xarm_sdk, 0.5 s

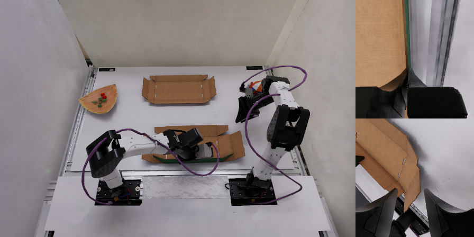R 306 -273 104, 0 64 -77, 36 -72 -60, 46. L 126 -16 32, 1 -42 -91, -100 -2 0, 3. Camera -181 18 937, 51 1 -86, 0 -100 -1
right.set_servo_cartesian([305.8, -273.3, 104.3, -142.0, -13.3, 16.2])
right.set_gripper_position(451)
left.set_servo_cartesian([126.5, -16.5, 32.3, -179.7, -25.0, -88.7])
left.set_gripper_position(24)

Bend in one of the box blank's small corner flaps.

right.set_servo_cartesian([309.7, -243.4, 48.1, -140.1, -13.9, 15.4])
right.set_gripper_position(449)
left.set_gripper_position(0)
